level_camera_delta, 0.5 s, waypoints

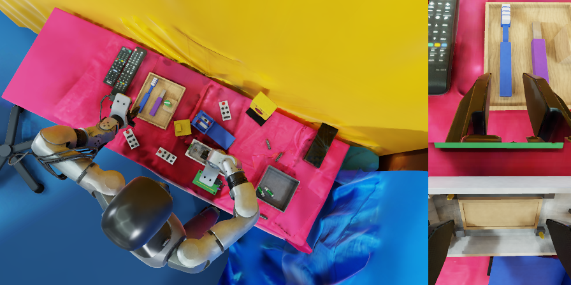R 14 1103 86, 2 100 3, -87 0 50, 81. L -279 1055 275, 32 69 65, 90 -1 -44, 28. Camera 1131, 0 99 14, 100 0 0

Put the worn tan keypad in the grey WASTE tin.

R500507501500500500501 L500500500500500500499
